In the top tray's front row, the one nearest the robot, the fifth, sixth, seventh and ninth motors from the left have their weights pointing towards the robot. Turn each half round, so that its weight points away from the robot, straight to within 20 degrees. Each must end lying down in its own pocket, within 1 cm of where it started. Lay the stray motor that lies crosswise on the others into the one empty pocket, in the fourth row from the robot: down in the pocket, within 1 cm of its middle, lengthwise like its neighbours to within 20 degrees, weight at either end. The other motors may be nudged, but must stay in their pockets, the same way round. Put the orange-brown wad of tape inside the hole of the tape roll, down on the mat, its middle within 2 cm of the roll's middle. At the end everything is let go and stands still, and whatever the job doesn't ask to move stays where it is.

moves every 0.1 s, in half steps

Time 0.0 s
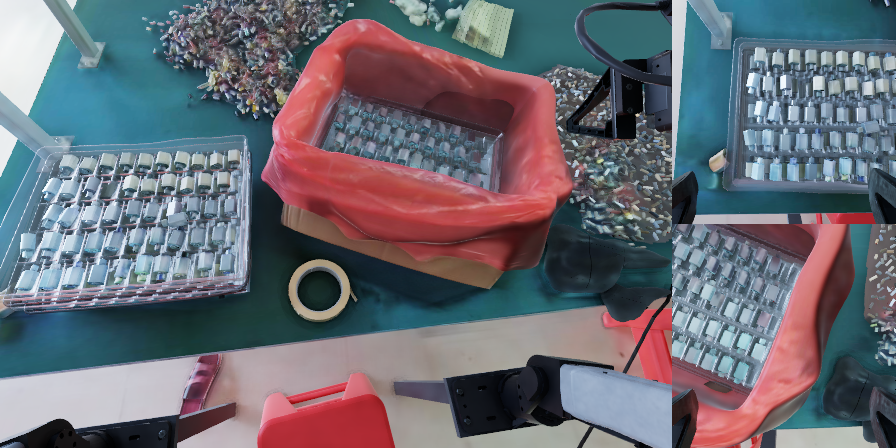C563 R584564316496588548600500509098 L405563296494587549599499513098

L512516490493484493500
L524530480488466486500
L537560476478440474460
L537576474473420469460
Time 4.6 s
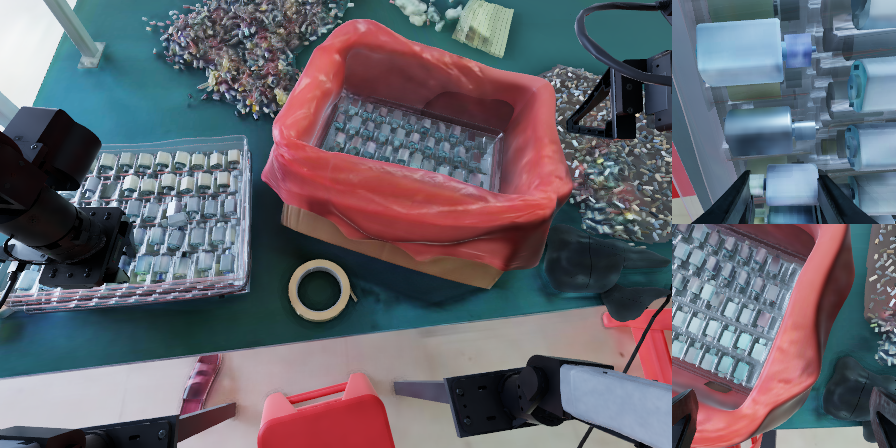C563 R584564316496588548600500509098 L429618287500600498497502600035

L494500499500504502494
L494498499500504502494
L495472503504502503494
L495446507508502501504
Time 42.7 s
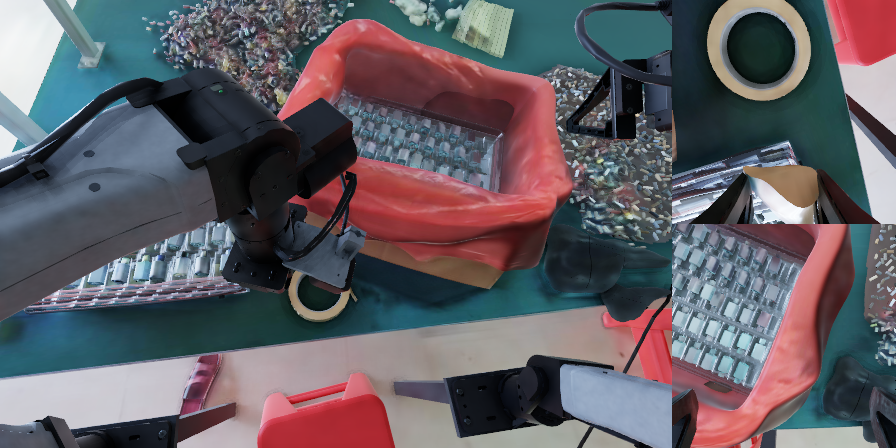C563 R584564316496588548600500509098 L489606284501600498475498403037

L596512496507522497500
L564528493504510499500
L542544491502502502500
L523554494
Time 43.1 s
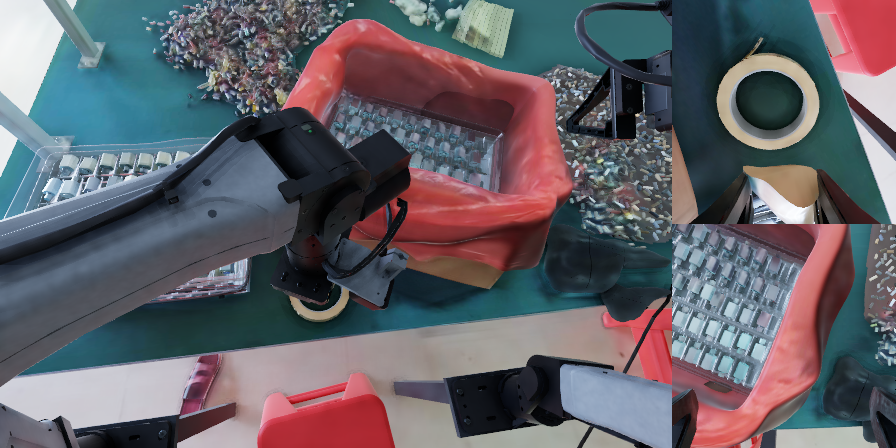C563 R584564316496588548600500509098 L500612282501600499467499406037

L515566494
L504562501
L495556505499496504500
L493540505
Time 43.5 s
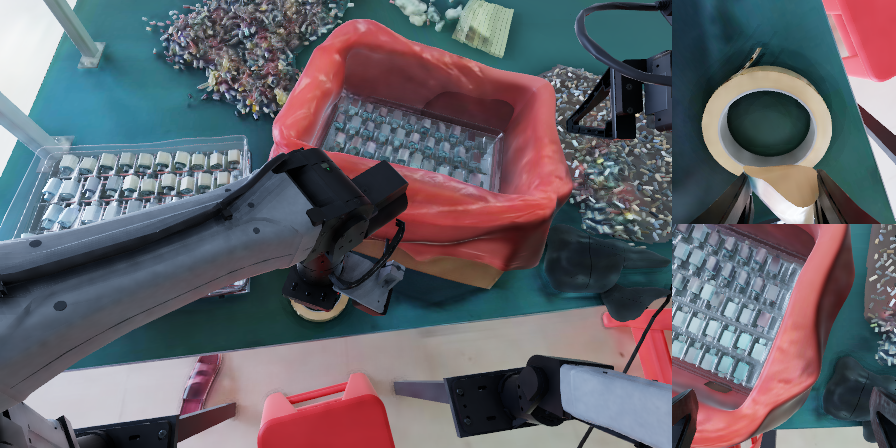C563 R584564316496588548600500509098 L501622282500600498468498405037

L495530503501498504500
L496516501
L498508502
L498502502
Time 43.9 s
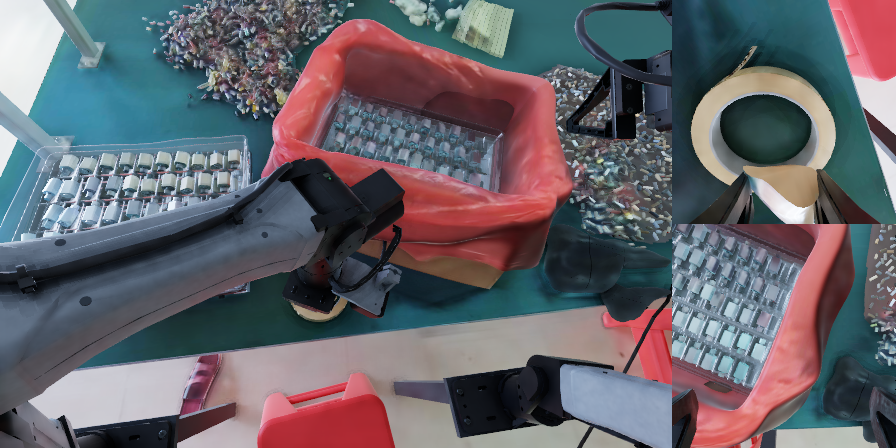C563 R584564316496588548600500509098 L501625282499600498468498405037

L499502504
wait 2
L509500516505498497500
L519498530507496493500
L521506530505496495500
L519510532505496497500
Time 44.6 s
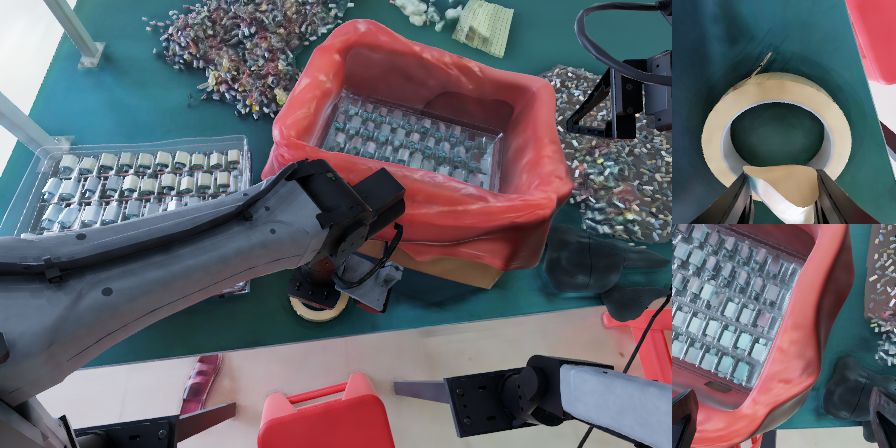C563 R584564316496588548600500509098 L502627285500600499468499405037

L509524516502498500500
L500534500500500502500
L497542495
L493548493
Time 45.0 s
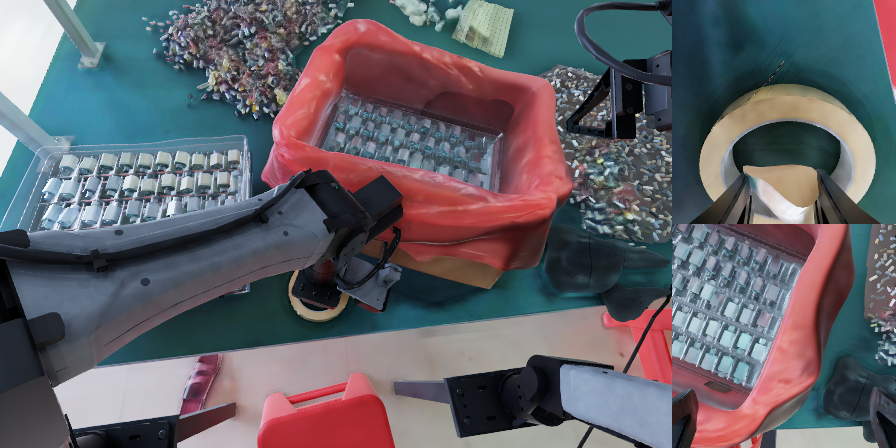C563 R584564316496588548600500509098 L503633286501600499469500405037

L494538497
L494526499
L498510502
L498504502
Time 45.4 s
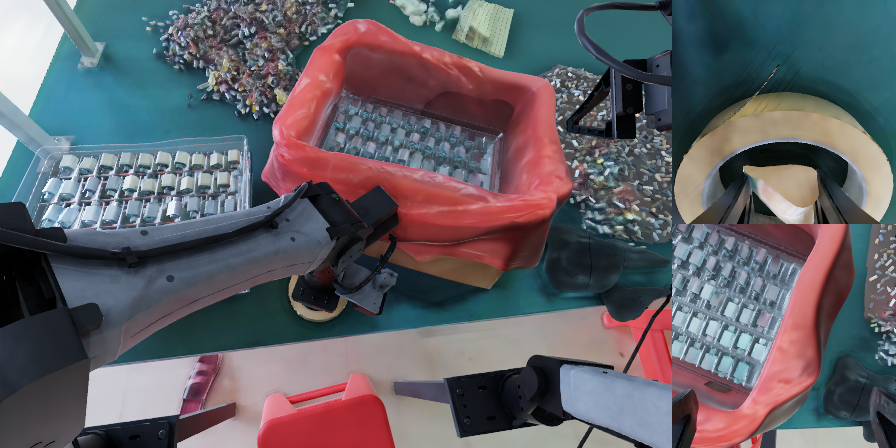C563 R584564316496588548600500509098 L503637285500600499469499405037

hold
hold
L500502500502500502509
L500502498500500502509
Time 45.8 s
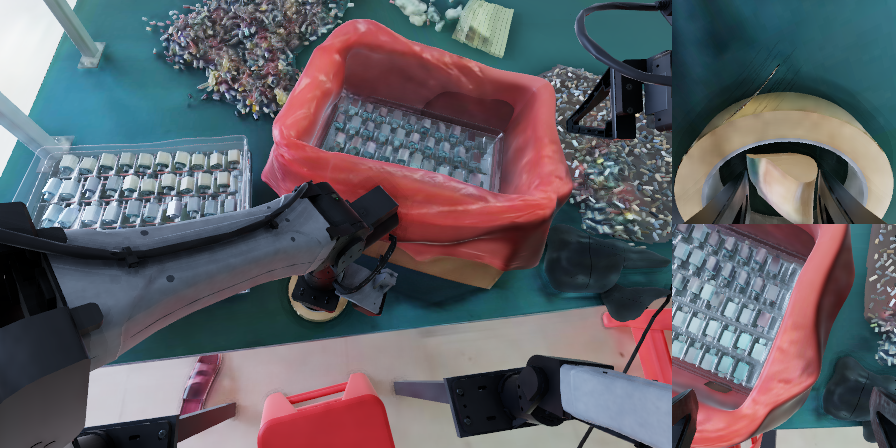C563 R584564316496588548600500509098 L503637285500600499469499405043

L500500498500500500505
L500496500
L508460503505500495500
L515422509508500491500
L516402511508500489500
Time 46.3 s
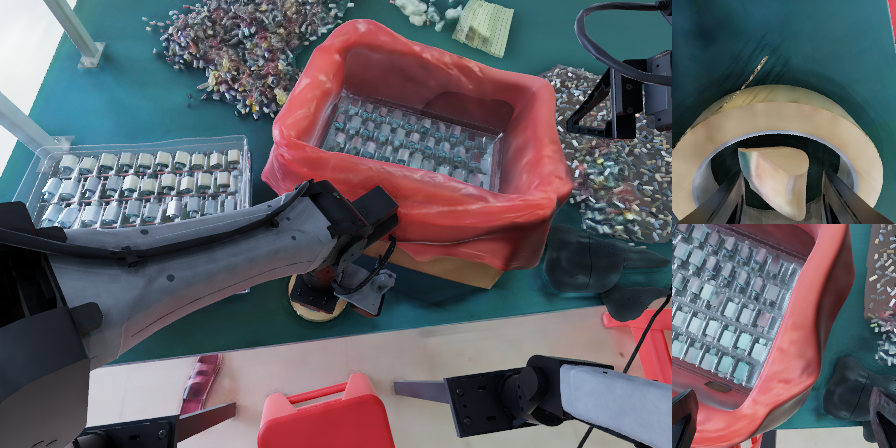C563 R584564316496588548600500509098 L502635284498600497469496405045

L522390516511500486500
L518384513513500486500
L515382509510500488500
L513384508510500488500
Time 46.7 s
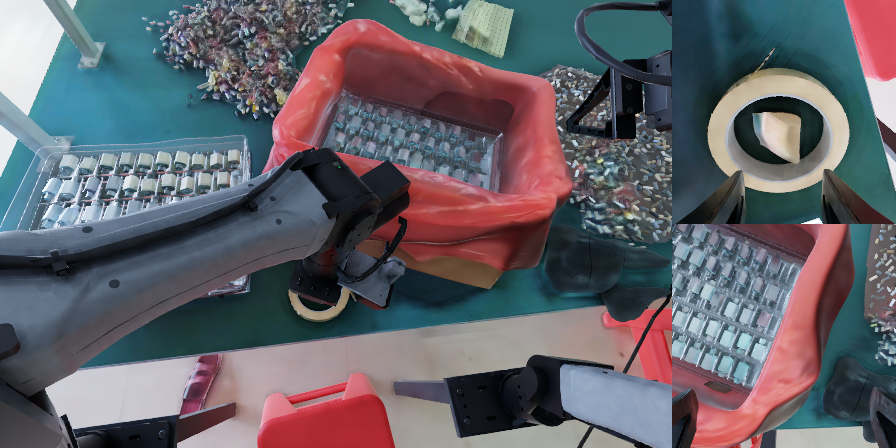C563 R584564316496588548600500509098 L502623285498600498469497405045

L513386508511500486500
L511412506508500489500
L509438506505500495500
L506464503
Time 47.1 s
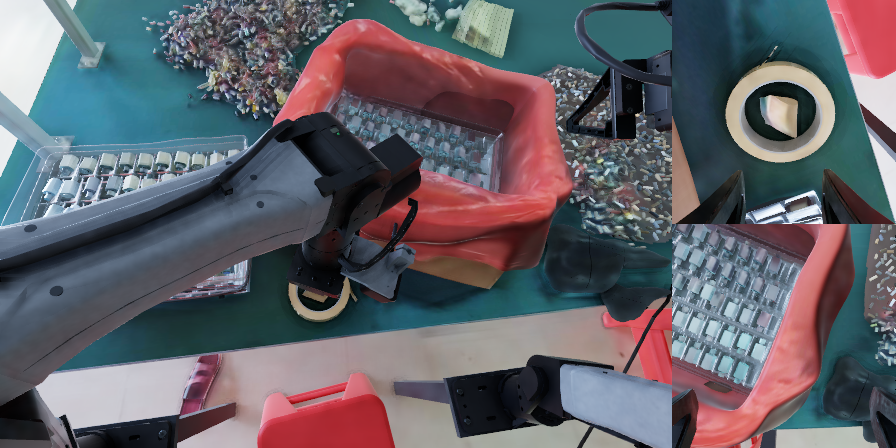C563 R584564316496588548600500509098 L503614285499600498469498405045

L503484505504500499500
L502490502
L500490502
L500490500
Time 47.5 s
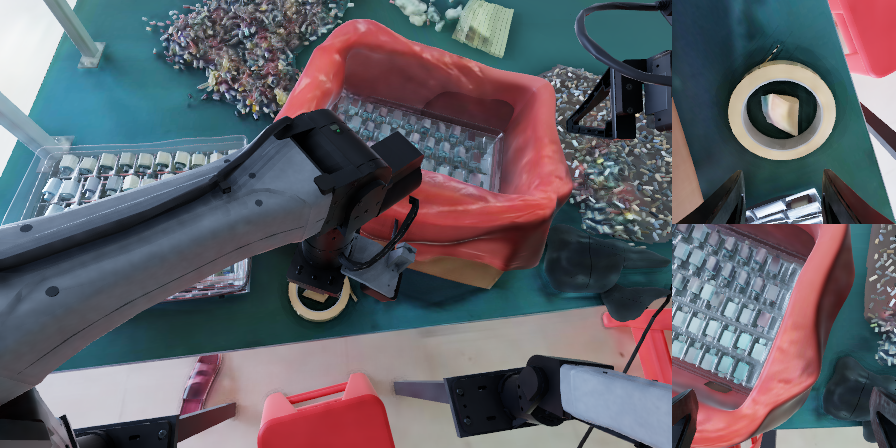C563 R584564316496588548600500509098 L503614285499600499469498405045

L500488500
L500488500
L500490500
L502490500
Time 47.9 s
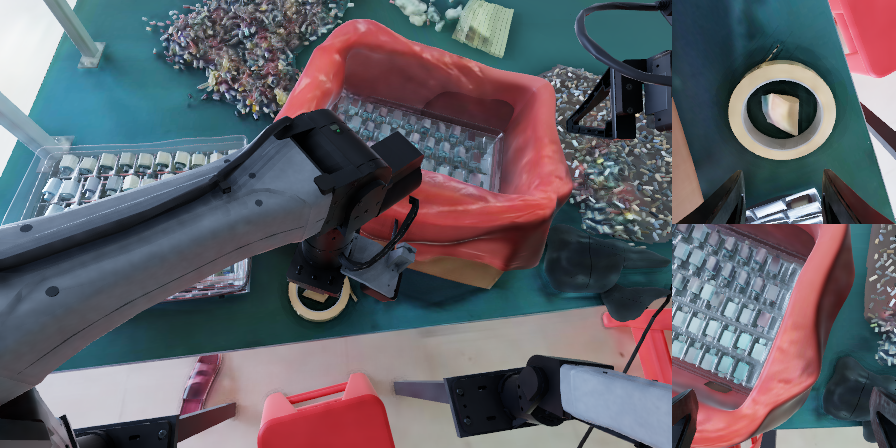C563 R584564316496588548600500509098 L502614286499600499469498405045

L500488500
L500488500
L500490500
L502490502
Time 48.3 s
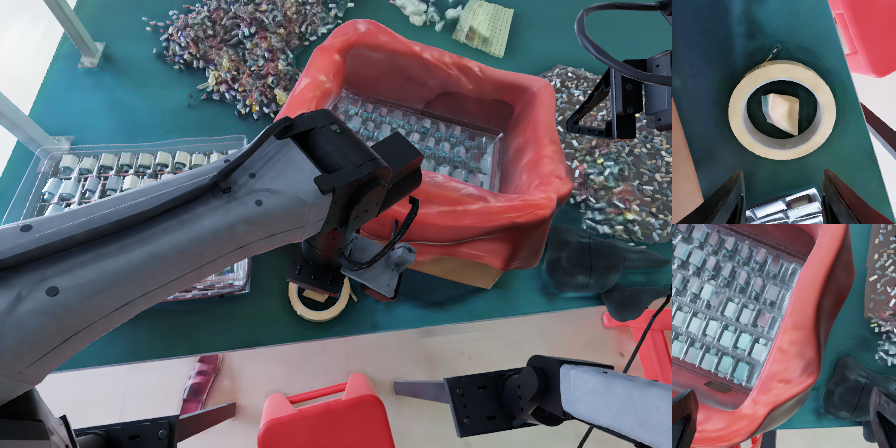C563 R584564316496588548600500509098 L502614286499600499469498405045

L500490500
L500488500
L500488500
L500490500
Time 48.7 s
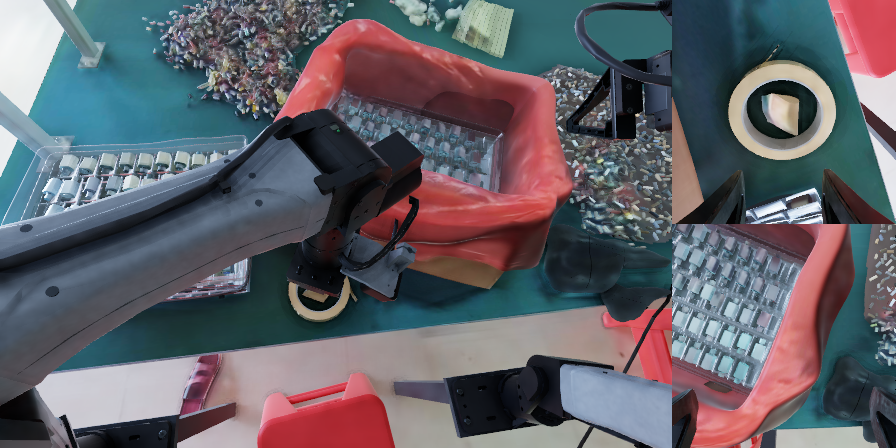C563 R584564316496588548600500509098 L502614286499600499469498405045

L502490500
L500490500
L500490500
L500490500
L500488500
L500488500
L502488500
L502490500
done
